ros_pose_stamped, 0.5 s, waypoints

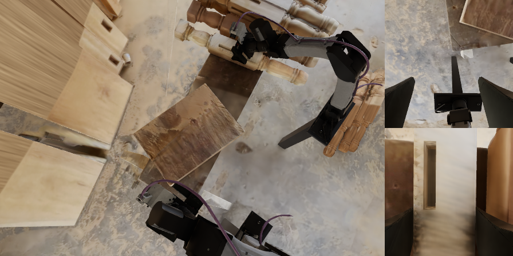R 477 -295 48, 72 17 -67, 24 -97 1, 68. L 275 358 321, 48 0 -88, 0 -100 0, 87. Camera 271 290 1239, 12 -17 -98, -80 -60 0
right_pose: {position: {x: 0.4770, y: -0.2954, z: 0.0476}, orientation: {x: -0.908, y: -0.110, z: -0.403, w: 0.046}}
right_gripper: {position: 0.0680}
left_pose: {position: {x: 0.2751, y: 0.3578, z: 0.3207}, orientation: {x: -0.969, y: 0.000, z: -0.248, w: 0.002}}
left_gripper: {position: 0.0870}

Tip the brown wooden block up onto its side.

right_pose: {position: {x: 0.4739, y: -0.2951, z: 0.0427}, orientation: {x: -0.911, y: -0.106, z: -0.394, w: 0.050}}
right_gripper: {position: 0.0870}
left_pose: {position: {x: 0.2949, y: 0.3870, z: 0.2699}, orientation: {x: -0.981, y: -0.018, z: -0.188, w: -0.044}}
